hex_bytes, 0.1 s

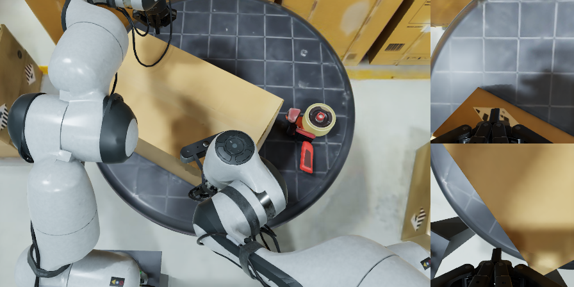R 1 970 226, -11 99 1, 90 10 42, 0. L -167 974 731, -1 100 2, 100 1 -2, 0. Camera 1179, 1 94 35, 100 -1 0

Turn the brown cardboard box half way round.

800800800800800800FFF800800800800800800FF4
